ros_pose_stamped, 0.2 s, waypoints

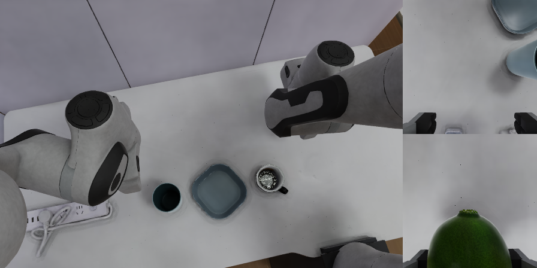R 443 -276 74, -1 0 -100, 100 0 -1, 59. L 389 169 150, 0 0 -100, -100 0 0, 74. Camera 187 39 835, 30 -6 -95, -21 -98 0
right_pose: {position: {x: 0.4431, y: -0.2760, z: 0.0739}, orientation: {x: -0.709, y: -0.705, z: 0.002, w: 0.003}}
right_gripper: {position: 0.0595}
left_pose: {position: {x: 0.3886, y: 0.1689, z: 0.1501}, orientation: {x: -0.706, y: 0.708, z: -0.002, w: 0.002}}
left_gripper: {position: 0.0738}

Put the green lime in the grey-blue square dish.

right_pose: {position: {x: 0.4306, y: -0.2436, z: 0.0758}, orientation: {x: -0.690, y: -0.724, z: 0.002, w: 0.003}}
right_gripper: {position: 0.0187}
left_pose: {position: {x: 0.3886, y: 0.1688, z: 0.1501}, orientation: {x: -0.706, y: 0.708, z: -0.003, w: 0.002}}
left_gripper: {position: 0.0759}
